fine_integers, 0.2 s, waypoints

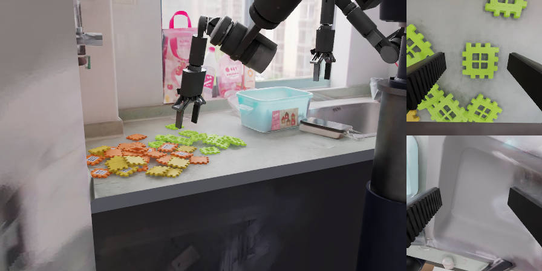R 466 -414 138, -1 4 -100, -4 -100 -4, 75. L 664 136 32, 19 2 -98, 10 -100 -1, 75. Camera -306 1113 409, 65 -71 -29, -74 -67 0
46559,-41417,13765,-31026,590,172,7480,66380,13596,3224,-31084,-1475,-3062,7478

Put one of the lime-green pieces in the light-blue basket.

46550,-41411,13755,-31029,583,176,7480,66083,13013,2466,-31036,-1352,-3147,6731
